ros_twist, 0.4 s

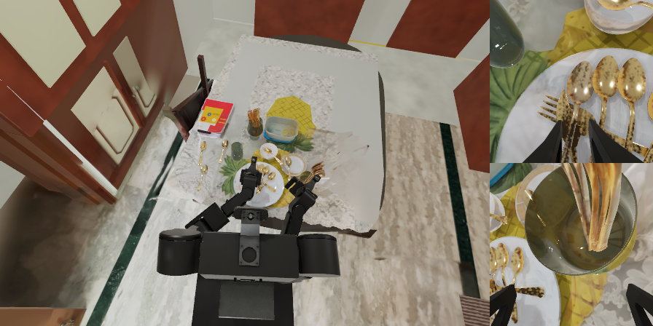R 373 -239 119, 60 -3 -80, -52 -78 -36, 99. L 475 -13 60, 64 -6 -76, -15 -99 -4, 23. Camera -132 13 1248, 49 1 -87, 4 -100 1

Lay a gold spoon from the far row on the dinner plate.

right_twist: {linear: {x: 0.000, y: 0.000, z: 0.000}, angular: {x: 0.00, y: 0.00, z: 0.00}}
right_gripper: {position: 0.099}
left_twist: {linear: {x: -0.001, y: 0.000, z: 0.016}, angular: {x: 0.00, y: 0.03, z: 0.00}}
left_gripper: {position: 0.024}
